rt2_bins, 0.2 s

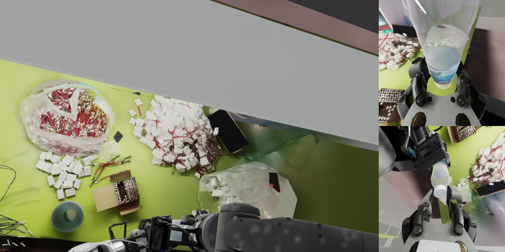R 265 -85 242, 0 0 -100, 100 -7 0, 31. L 266 -91 92, 39 -91 -14, -92 -40 0, 65. Camera 267 239 1067, 28 -34 -90, 5 -93 37

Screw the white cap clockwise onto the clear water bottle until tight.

0 128 128 128 128 127 60 255 129 129 128 128 128 129 204
